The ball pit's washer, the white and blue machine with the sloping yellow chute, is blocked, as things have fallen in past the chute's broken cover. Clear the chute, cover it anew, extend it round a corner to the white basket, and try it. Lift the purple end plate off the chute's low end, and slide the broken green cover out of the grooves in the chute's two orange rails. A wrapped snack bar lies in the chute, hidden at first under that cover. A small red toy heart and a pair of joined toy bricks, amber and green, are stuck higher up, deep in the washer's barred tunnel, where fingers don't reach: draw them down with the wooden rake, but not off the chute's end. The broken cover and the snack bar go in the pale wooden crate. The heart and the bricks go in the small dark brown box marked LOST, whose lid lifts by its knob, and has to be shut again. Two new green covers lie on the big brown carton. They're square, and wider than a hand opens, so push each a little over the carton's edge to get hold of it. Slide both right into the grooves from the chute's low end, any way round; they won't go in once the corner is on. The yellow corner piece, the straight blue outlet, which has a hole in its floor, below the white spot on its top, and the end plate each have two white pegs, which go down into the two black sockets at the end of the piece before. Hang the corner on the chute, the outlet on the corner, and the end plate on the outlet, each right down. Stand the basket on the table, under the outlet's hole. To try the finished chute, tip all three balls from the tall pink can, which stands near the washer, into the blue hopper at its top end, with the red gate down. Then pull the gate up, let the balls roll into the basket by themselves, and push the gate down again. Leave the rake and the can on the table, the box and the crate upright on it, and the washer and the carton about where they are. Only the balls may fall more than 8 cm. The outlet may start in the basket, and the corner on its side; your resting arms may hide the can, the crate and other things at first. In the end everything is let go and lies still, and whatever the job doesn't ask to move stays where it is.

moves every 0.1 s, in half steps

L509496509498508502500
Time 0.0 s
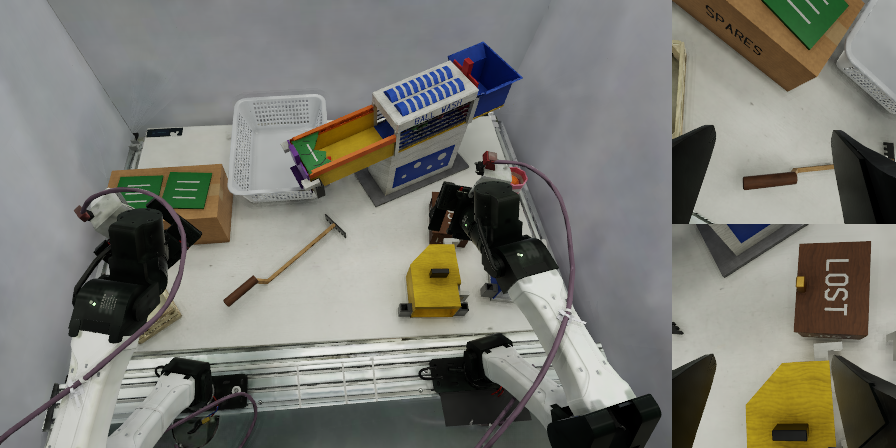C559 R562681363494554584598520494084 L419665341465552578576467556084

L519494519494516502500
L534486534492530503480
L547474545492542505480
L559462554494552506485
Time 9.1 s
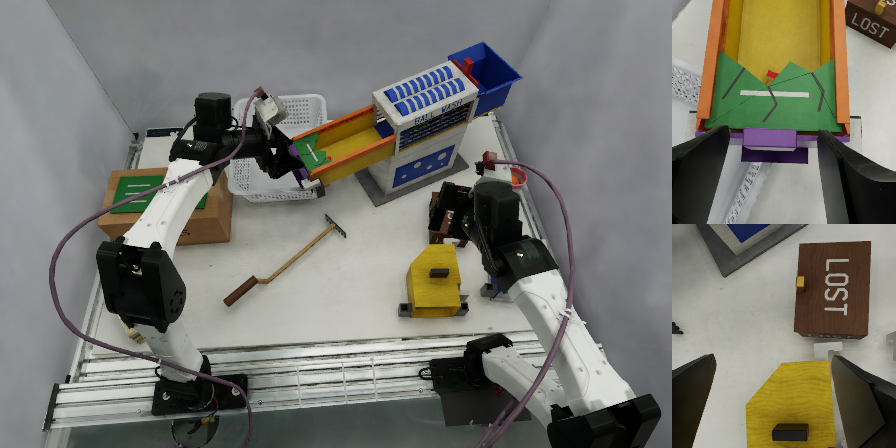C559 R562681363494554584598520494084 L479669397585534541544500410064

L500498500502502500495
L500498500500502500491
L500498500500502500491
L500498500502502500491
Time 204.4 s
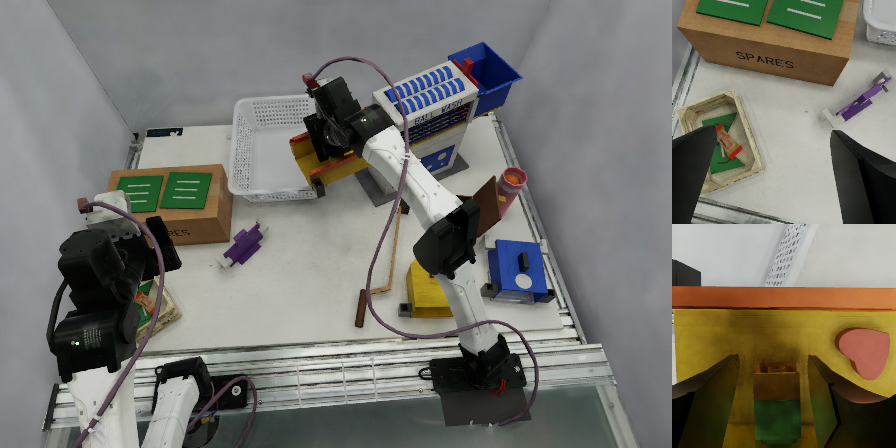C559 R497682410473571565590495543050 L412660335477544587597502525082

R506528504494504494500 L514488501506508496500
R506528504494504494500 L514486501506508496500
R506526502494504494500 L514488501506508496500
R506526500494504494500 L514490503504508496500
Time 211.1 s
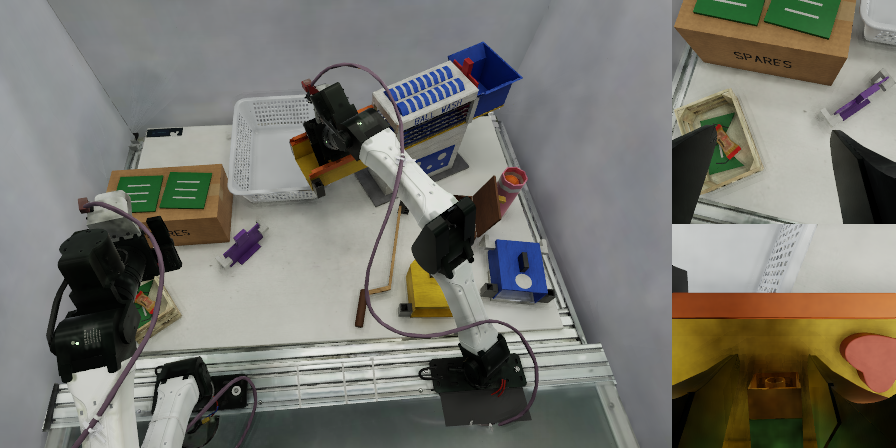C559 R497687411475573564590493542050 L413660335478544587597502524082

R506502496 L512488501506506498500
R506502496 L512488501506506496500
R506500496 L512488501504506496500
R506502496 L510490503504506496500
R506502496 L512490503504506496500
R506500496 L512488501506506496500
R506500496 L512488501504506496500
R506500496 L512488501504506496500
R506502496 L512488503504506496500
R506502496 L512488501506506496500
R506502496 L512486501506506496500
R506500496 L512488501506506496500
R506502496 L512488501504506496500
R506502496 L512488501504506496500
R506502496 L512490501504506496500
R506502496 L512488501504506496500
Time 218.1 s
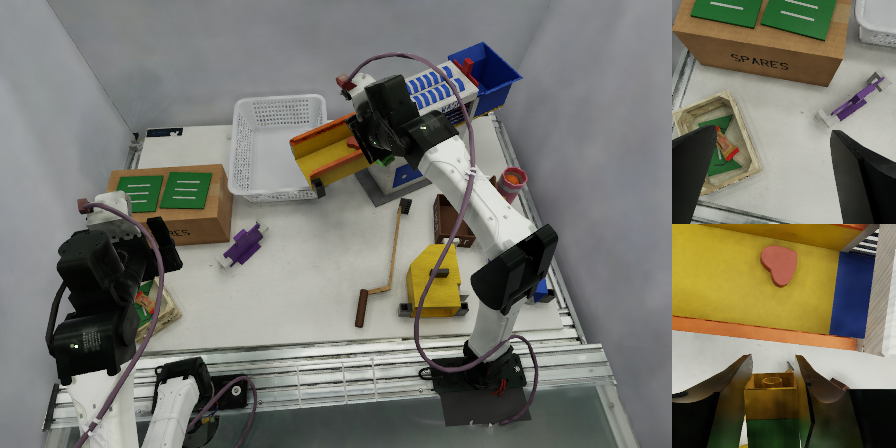C559 R521666397473567569581478554031 L413659335479543588597502523082

R544506473497462488490 L504494500
R545512483495460492490 L504494502
R543520489492458496490 L506494502
R532520494492458499490 L508494503
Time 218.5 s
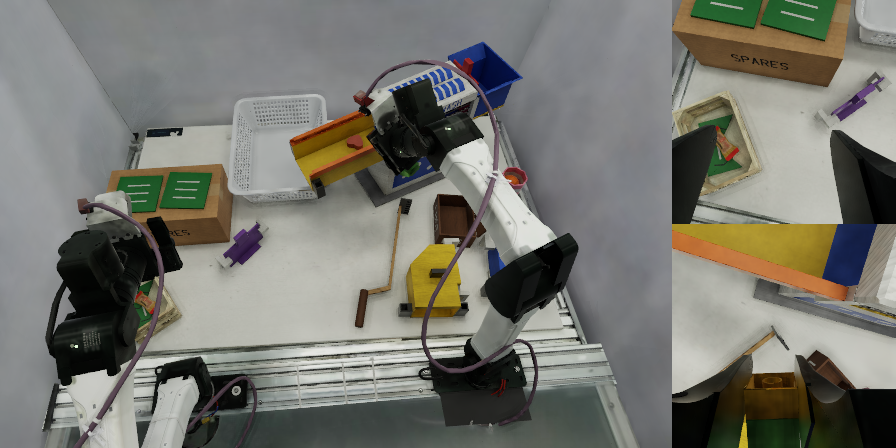C559 R533671392471575559572477565031 L413659335479543588597502523082

R534526504490458507490 L506494502
R531530512489454513490 L504494500
R525528518491456515490 L504494500
R528536526493456520490 L506494502
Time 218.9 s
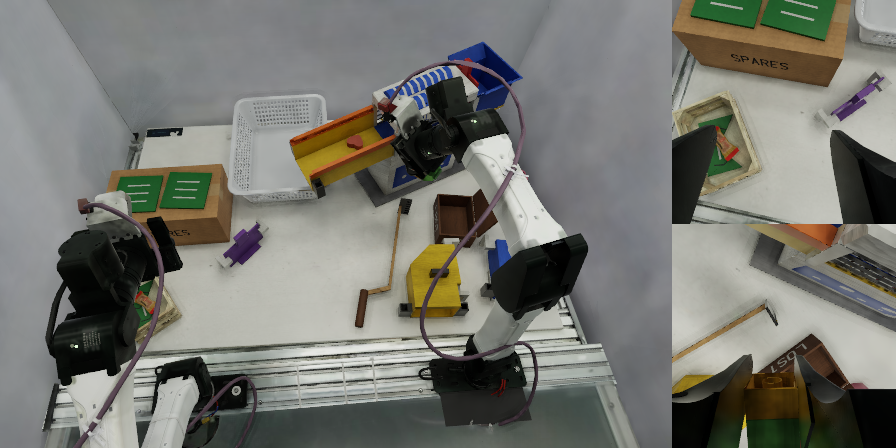C559 R544675391464580548564484575031 L413659335479543588597502523082

R526546532493456522490 L506494502
R532556538490454525490 L508494503
R514546535495462522490 L506494502
R516542529501460520490 L506494502
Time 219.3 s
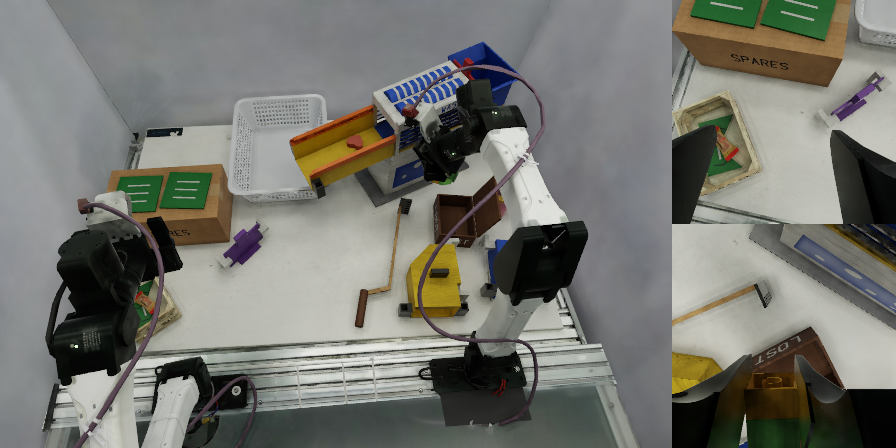C559 R554684393455582536556495583031 L413659335479543588597502523082

R516530527511458519490 L504494500
R532530526515456519490 L506494502
R526530526513464517490 L506494502
R527548516513462513490 L508494503
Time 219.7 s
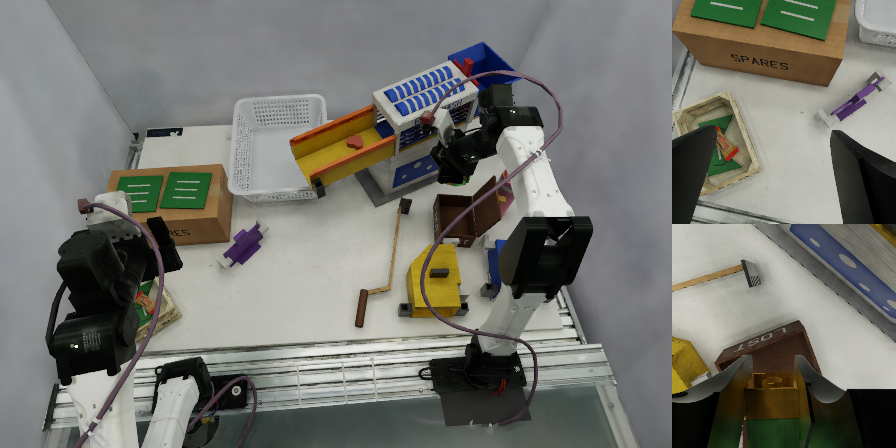C559 R562688393449580531545494589031 L413659335479543588597502523082

R520554507515458509490 L506494502
R524554504518456507490 L506494502
R517534513517466509490 L506494500
R509528517519468509490 L506494502
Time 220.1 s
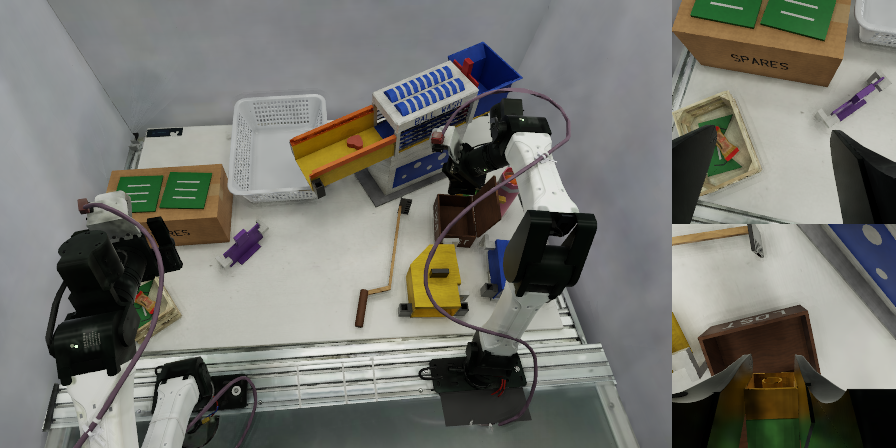C559 R569695390447581526532491594031 L413659335479543588597502523082

R495530516517472509490 L506494502
R493538512515474509490 L506494500
R495532516515478509490 L506494502
R496520524519482509490 L506494502
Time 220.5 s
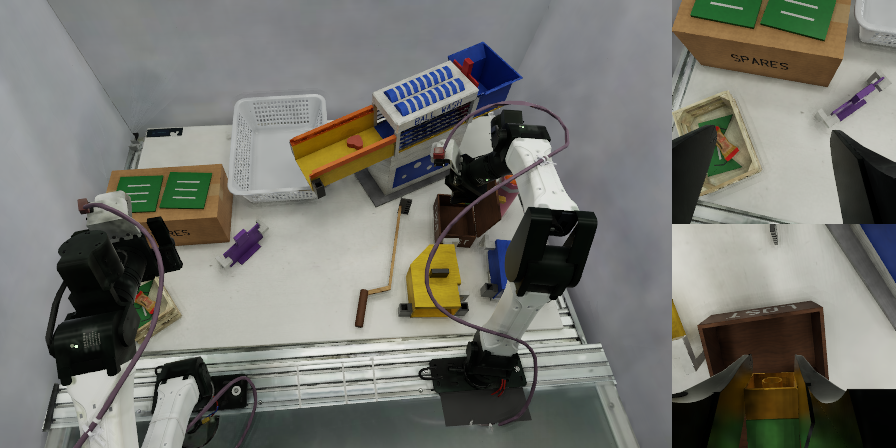C559 R570701387446581520523491597031 L413659335479543588597502523082

R494508530519484511490 L506494502
R490506531517488511490 L506494502
R488506531517490513490 L506494502
R486510529515490513490 L506494502
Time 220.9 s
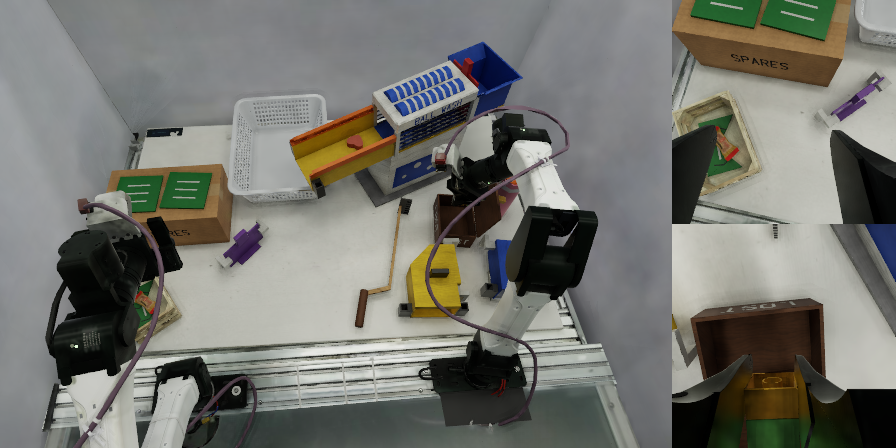C559 R571703387446582520519489597031 L413659335479543588597502523082

R486514527515492513490 L506494502
R486508529515492513490 L506494502
R484504531515494513490 L506494502
R484496533515494513490 L506494502
